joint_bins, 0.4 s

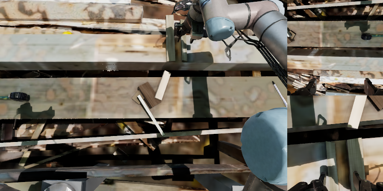R joints 98 -48 73 -114 -85 13, 701 -123 800, -3 9 -100, 7 99 8, 55. L joints 73 -126 111 -102 -83 -16, 371 446 1173, 48 -1 -88, -2 100 -2, 88. Camera 261 47 1548, 23 2 -97, 2 -100 -1

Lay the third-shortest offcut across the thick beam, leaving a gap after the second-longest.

128 128 128 127 129 127 157 128 128 128 128 128 128 255
